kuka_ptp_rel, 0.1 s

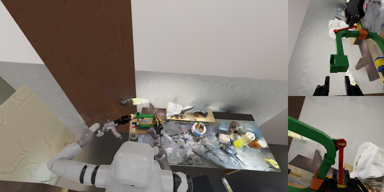R joints -11 19 -29 -116 -16 21 -28, 475 -141 178, 100 0 0, 0 -90 44, 16. L joints -22 66 40 -109 24 -25 0, 451 104 251, 52 -85 -10, -14 3 -99, 32. Camera -102 -39 1193, 65 4 -76, 8 -100 2

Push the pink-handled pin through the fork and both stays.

R: PTP_REL {A1 -0.20, A2 0.10, A3 0.03, A4 -0.16, A5 0.00, A6 -0.02, A7 -0.05}
R: GRIP(15.2)
